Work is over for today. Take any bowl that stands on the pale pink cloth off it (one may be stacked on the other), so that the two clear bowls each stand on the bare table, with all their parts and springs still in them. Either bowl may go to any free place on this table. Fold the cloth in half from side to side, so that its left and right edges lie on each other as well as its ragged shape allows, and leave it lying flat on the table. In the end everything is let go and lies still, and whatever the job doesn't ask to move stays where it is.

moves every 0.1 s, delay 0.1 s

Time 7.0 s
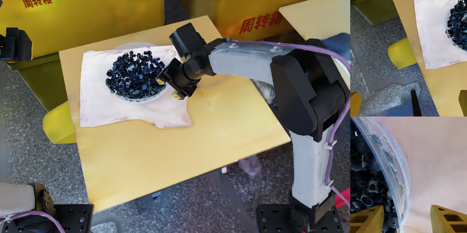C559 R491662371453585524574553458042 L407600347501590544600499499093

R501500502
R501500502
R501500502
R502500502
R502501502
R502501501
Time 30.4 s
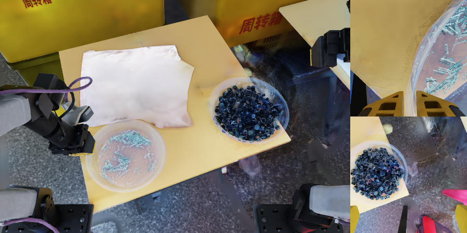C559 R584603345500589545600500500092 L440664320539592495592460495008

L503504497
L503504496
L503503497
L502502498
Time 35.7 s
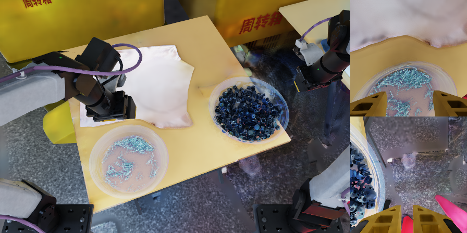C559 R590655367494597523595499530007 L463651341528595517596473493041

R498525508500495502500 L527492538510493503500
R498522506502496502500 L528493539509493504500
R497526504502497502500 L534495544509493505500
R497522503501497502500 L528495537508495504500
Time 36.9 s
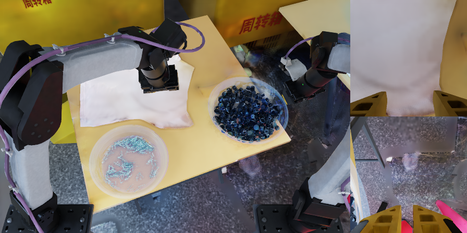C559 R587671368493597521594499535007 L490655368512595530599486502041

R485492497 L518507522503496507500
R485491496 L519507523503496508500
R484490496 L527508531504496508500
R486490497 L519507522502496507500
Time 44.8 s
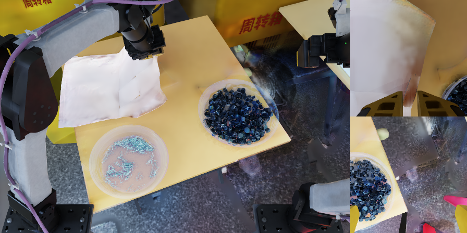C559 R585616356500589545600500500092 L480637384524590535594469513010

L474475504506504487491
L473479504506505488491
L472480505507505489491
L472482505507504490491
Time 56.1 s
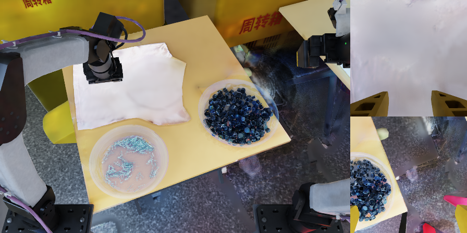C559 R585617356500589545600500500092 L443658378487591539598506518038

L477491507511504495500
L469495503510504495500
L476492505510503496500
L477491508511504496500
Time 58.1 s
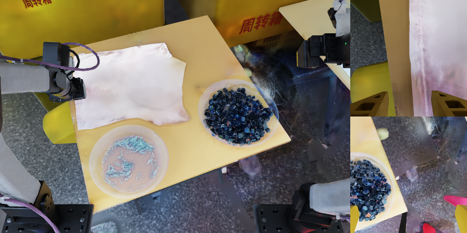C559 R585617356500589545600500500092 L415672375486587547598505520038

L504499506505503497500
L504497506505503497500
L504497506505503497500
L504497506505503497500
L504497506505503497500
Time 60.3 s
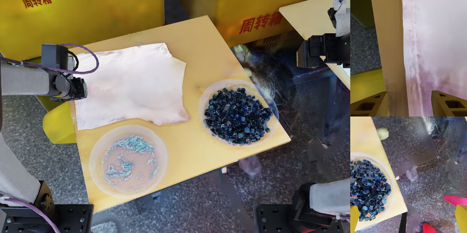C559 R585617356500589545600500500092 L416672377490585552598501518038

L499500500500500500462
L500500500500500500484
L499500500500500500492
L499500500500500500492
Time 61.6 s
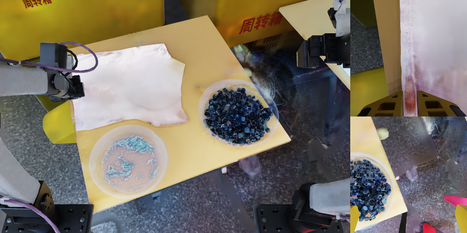C559 R585617356500589545600500500092 L416669376489585552598502518009

L523432505497500513492
L526434500495498512492
L529445495493496511492
L532452493492495511492
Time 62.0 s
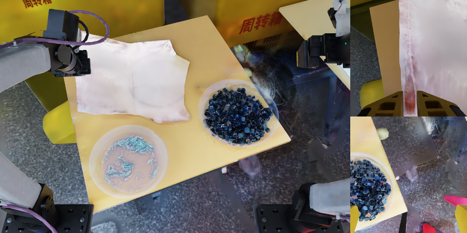C559 R585617356500589545600500500092 L426646382484582556599510513009

L528466492492494510492
L521480493491493510492
L506501491490493509492
L496511490490494508492
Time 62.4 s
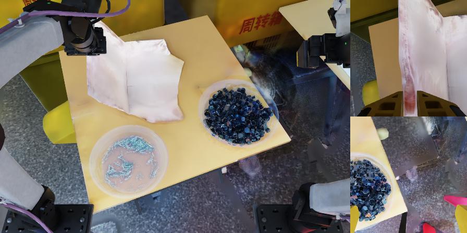C559 R585617356500589545600500500092 L438630383481581556598514513009

L493512491492495506492
L495509495494496505492
L496508498496497504492
L497507500497497504492
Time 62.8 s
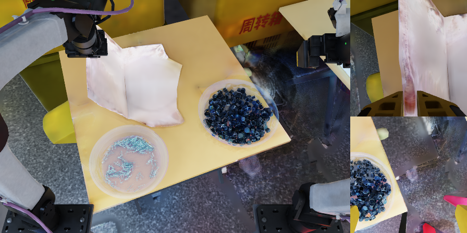C559 R585617356500589545600500500092 L438631381477583551597518515009

L498505500497498504492
L500503500498499502492
hold
hold
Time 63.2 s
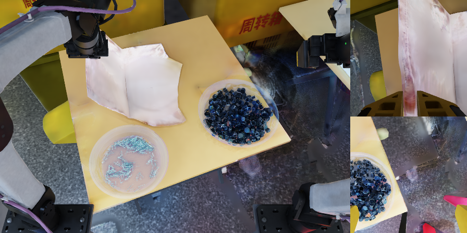C559 R585617356500589545600500500092 L437632381473583549596521517009

hold
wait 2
L511495501500501501492
L520491503500501502492
L532487505499500503492
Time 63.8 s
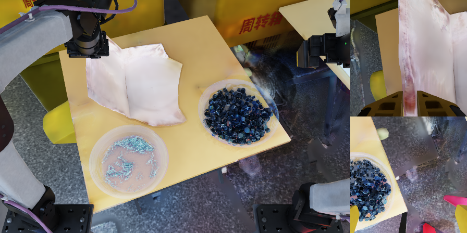C559 R585617356500589545600500500092 L438631381473583549596522517009

L536488505499499504492
L536490504498498505492
L520495499498497505492
L519499499498496504492
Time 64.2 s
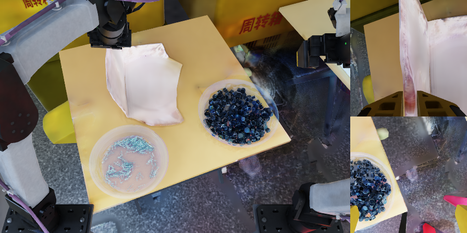C559 R585617356500589545600500500092 L453627385473582551596523514009

L521501500498496503492
L532501504498497502492
L525502502499498502492
L523507501499497501492
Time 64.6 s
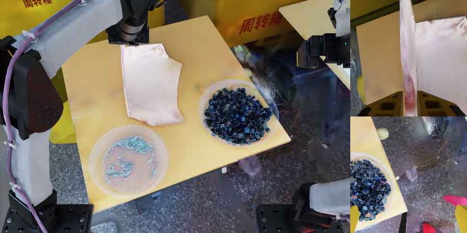C559 R585617356500589545600500500092 L464626386472582550596524514009

L523510502499496500492
L531513505500497498492
L525513503
L524517502499498498492
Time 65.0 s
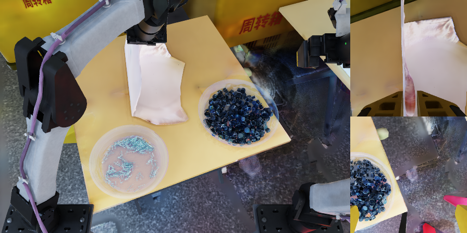C559 R585617356500589545600500500092 L474628388474583550596522515009

L524519504500498497492
L530524506500498496492
L524523503499498497492
L524527503499499496492
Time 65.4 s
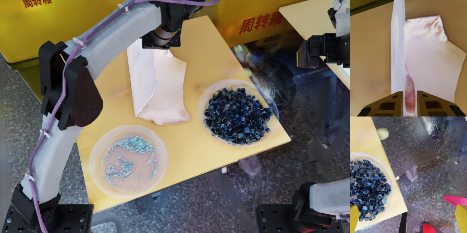C559 R585617356500589545600500500092 L483633389476583550597519516009

L523530504499498495492
L527535506500499493492
L525532506500499493492
L525536506500500492492
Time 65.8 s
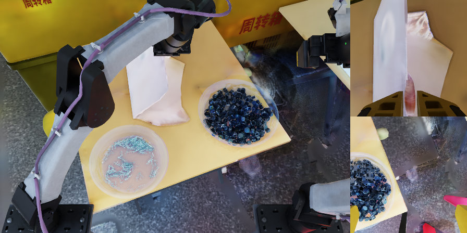C559 R585617356500589545600500500092 L490640390477583550597517517009

L524541506500499491492
L525550506500499490492
L521544505500500491492
L519543505501500490492
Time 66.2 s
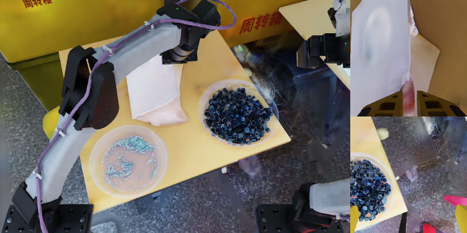C559 R585617356500589545600500500092 L495649390481584550598512517009

L517538506501500489492
L515535506502500489492
L515528506502500489492
L513521506502500490492
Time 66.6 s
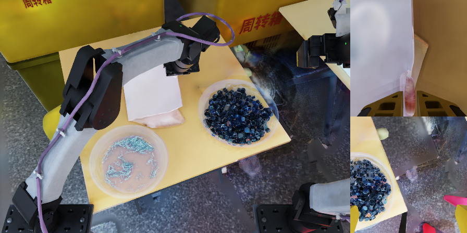C559 R585617356500589545600500500092 L497661390485585550598507518009

L512516506502500490492
L510515505502501491492
L508516504501501492492
L507513504501501493492
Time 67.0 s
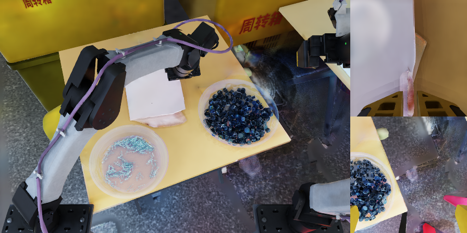C559 R585617356500589545600500500092 L499666391489585551598502518009

L507510504502501493492
L506511504501500493492
L505511503501500493492
L505507504501500494492
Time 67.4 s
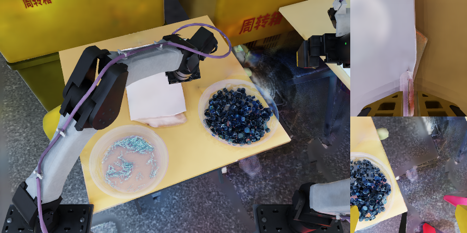C559 R585617356500589545600500500092 L500669391491585552598500518009

L503506503501500495492
L503504503500500495492
L502504502500500495492
L502504502500500496492
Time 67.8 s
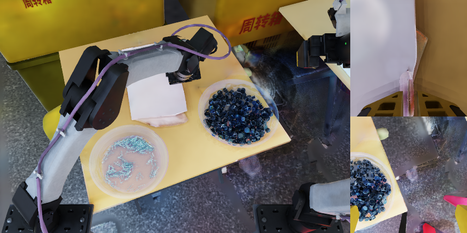C559 R585617356500589545600500500092 L500670391492585552598498518009

L502504502500501496492
L502501502500501496492
L502499502500501497492
L502497501
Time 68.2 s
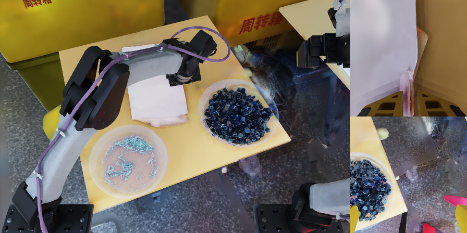C559 R585617356500589545600500500092 L501671391494585552598496517009

L501496501
L500496500
L499496500
L498496500
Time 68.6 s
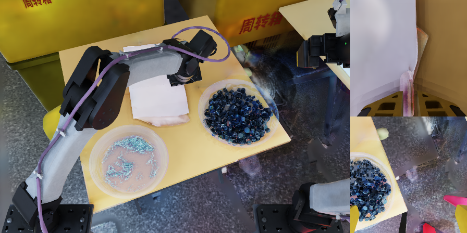C559 R585617356500589545600500500092 L502672391496585552598495517009

L498496500500500500515
L498496500500500500515
L499497500501500501512
L498497501
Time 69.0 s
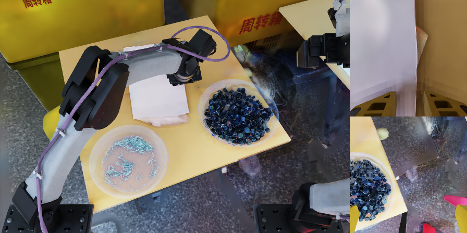C559 R585617356500589545600500500092 L502671391497585552598494517022

L498498501
L498498501
L498488494501500501510
L498478488501500501510
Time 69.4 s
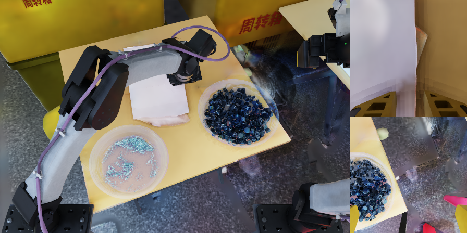C559 R585617356500589545600500500092 L502671391497586552598494517024

L494459479500500501519
L489444473500501502514
L479438469498502503521
L472439467497504504514
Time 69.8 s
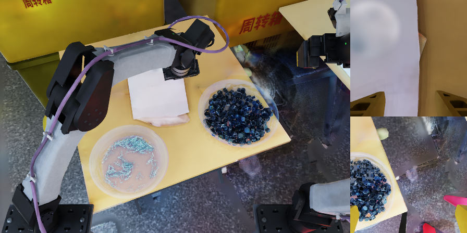C559 R585617356500589545600500500092 L499657387498585553598492516048

L459451469495505505517
L449462471493506507511
L448478476492506507512
L450488483493505506506
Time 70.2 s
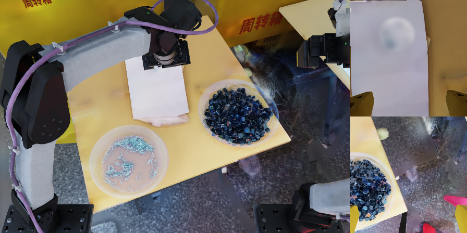C559 R585617356500589545600500500092 L488636379500584554599492512069

L456494485493506505500
L471500487493506504500
L473497488494506503506
L471495488495506502506
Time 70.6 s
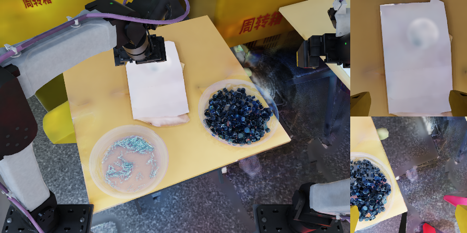C559 R585617356500589545600500500092 L473631376498586552599496510075

L463493486494506502500
L471494489495505501500
L472493489495505501506
L472495488494506502506
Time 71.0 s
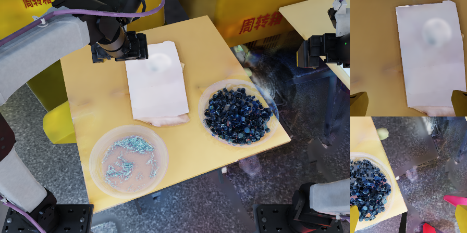C559 R585617356500589545600500500092 L462626373499586551600497508080

L466495486494506502500
L472496488494505502500
L474495488495506502506
L477497488494507501506
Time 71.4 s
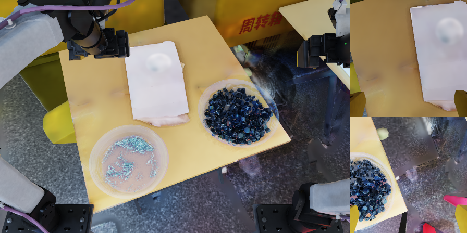C559 R585617356500589545600500500092 L451622371498587550600498506085

L475498489494506501500
L478498489494505501500
L484499490494506500500
L489502491494505500500
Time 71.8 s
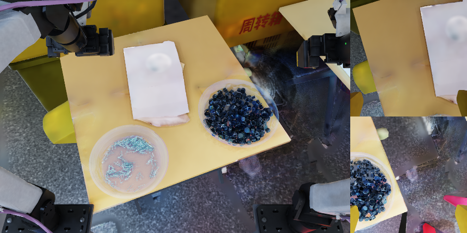C559 R585617356500589545600500500092 L441619369498587549600500504089

L492502493495505500500
L495501494496504500500
L496501495496504499500
L496501496496503499500
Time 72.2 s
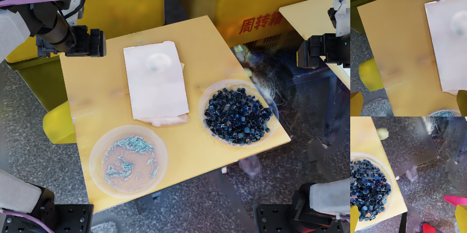C559 R585617356500589545600500500092 L437618367498588547600501502089

L496500496496503499500
L496499496497503499500
L499499497498503498500
L502498498498502498500
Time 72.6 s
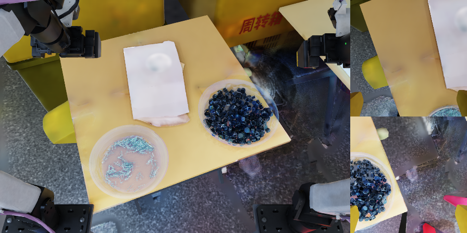C559 R585617356500589545600500500092 L435618366498589546600502501089

L504500499498502498500
L504502500497502498500
L505502500498502498500
L505502500498502498500
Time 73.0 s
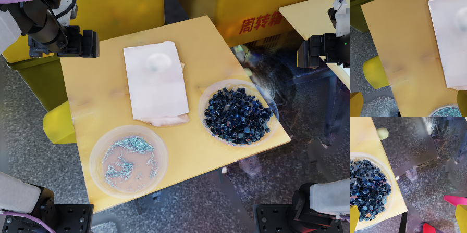C559 R585617356500589545600500500092 L434617366499589546600501500089

L504501501
L503501501
L502500502
L501501503
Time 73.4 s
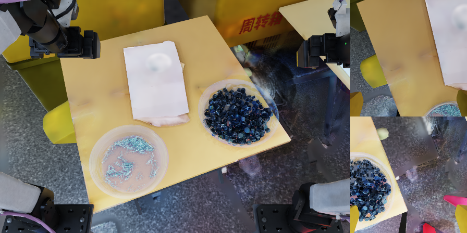C559 R585617356500589545600500500092 L435617365501589545600500499089

L501501503
L500502502
L500502502
hold
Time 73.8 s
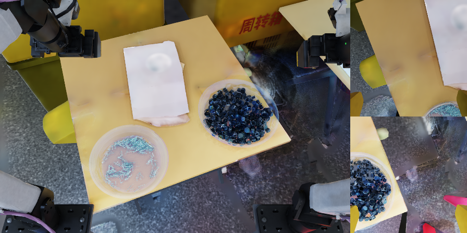C559 R585617356500589545600500500093 L435618366501590544600499498089

hold
hold
hold
hold
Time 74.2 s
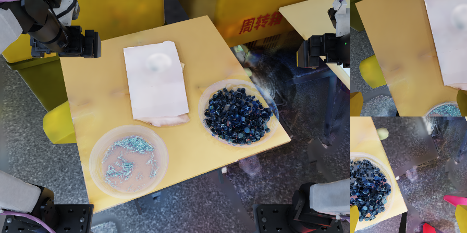C559 R585617356500589545600500500093 L435618366501590544600500498089

hold
hold
hold
hold
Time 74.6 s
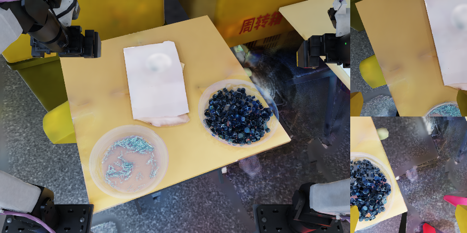C559 R585617356500589545600500500093 L435618366501590544600500498089

hold
hold
hold
hold
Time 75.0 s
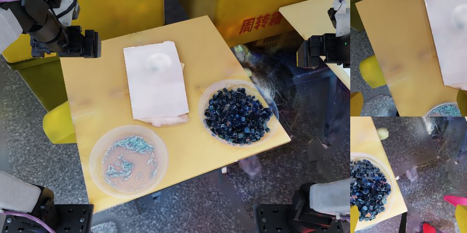C559 R585617356500589545600500500093 L435618366501590544600500498089

done
